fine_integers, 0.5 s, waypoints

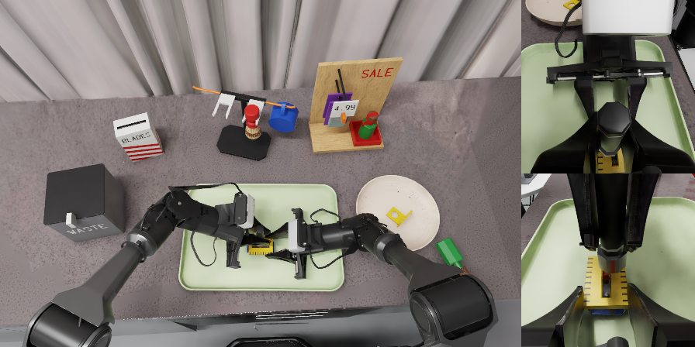R 253 -23 22, 2 89 -45, 100 -3 -1, 37. L 258 -5 78, -6 -76 -65, -100 9 -2, 16. Camera 17 -8 848, 46 0 -89, -3 -100 -2
25258,-2334,2234,-15718,-15150,-9592,3723,25759,-456,7754,16129,-17885,7663,1581

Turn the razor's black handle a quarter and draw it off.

25258,-2334,2233,-15720,-15143,-9589,2750,25782,4828,8039,16910,-17218,8170,68
